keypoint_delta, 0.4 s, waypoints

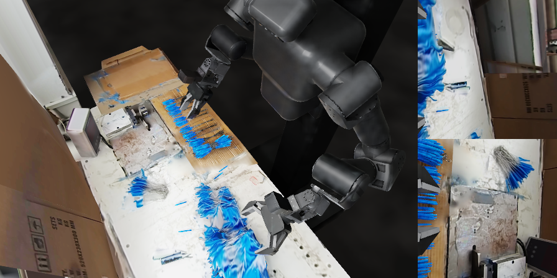R -81 989 828, -51 79 -34, -54 1 84, 43. L 102 909 320, -79 57 -23, -26 1 96, 107. Camera 1124, 0 82 58, 100 0 0

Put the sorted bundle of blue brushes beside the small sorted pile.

R580546453512522532529520532
